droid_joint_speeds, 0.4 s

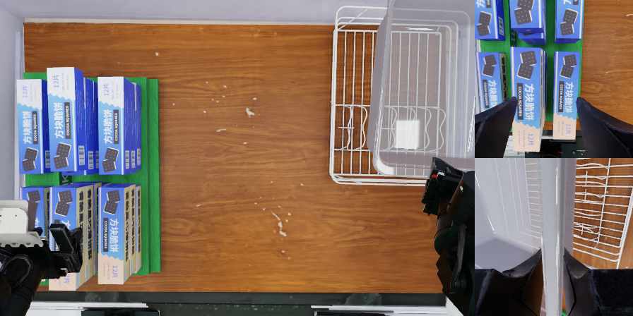R joints -1 101 114 -68 27 89, 431 -358 309, 50 -47 -73, -83 0 -56, 16. L joints 0 85 111 -78 -1 0, 312 314 337, 62 1 -78, 2 -100 0, 67. Camera 452 8 971, -2 0 -100, 2 -100 0

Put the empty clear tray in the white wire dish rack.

[0.00, 0.04, 0.03, -0.03, 0.00, 0.00, 1.00, 0.00, 0.00, 0.00, 0.00, 0.00, 0.00, 0.22]
